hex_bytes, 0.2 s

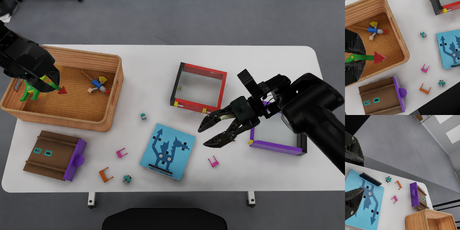R 103 704 223, -81 45 -38, -20 40 90, 48. L -306 587 330, 14 99 3, -52 10 -85, 10. Camera 872, 2 92 39, 100 -2 0

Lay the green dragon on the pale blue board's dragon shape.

8B985D8D18038D491F7DC8B080A6E185B90E73AFFF
